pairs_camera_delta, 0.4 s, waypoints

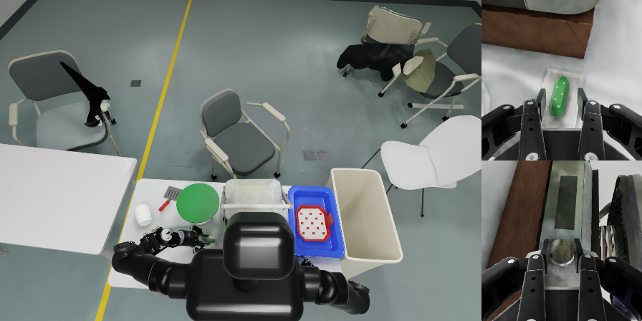R 124 409 1300, -72 -44 53, -7 -72 -69, 30. L -176 415 1379, 68 28 68, 20 82 -54, 41. Camera 1423, 2 -55 -84

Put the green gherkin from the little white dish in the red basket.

R: grip=-30 | L: position x=+6 y=+3 z=+8 rotation rx=+0.3 ry=+0.0 rz=+0.0 grip=+1
